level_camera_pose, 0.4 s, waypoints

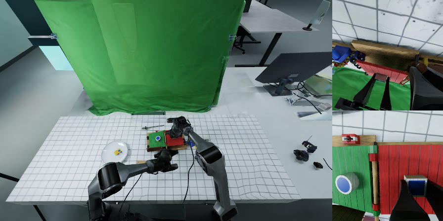R 47 827 480, -8 98 16, 99 7 12, 30. L -8 832 375, 6 76 65, -98 18 -11, 12. Camera 899, -1 76 65, 100 1 0
R512707370492598516599507512030 L498708344506576565402518489012

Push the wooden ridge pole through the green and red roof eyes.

R512707370492598516599506512000 L498708346506575565402518488000
